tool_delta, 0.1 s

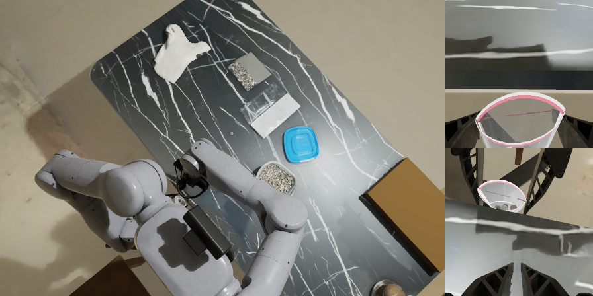R -120 1316 200, -23 96 -16, -76 -8 64, 5. L -151 1394 143, 63 57 53, 65 -1 -76, 52. Camera 1351, 0 97 24, 100 0 0

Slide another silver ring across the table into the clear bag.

R442521480501484477499 L500500500500500500490
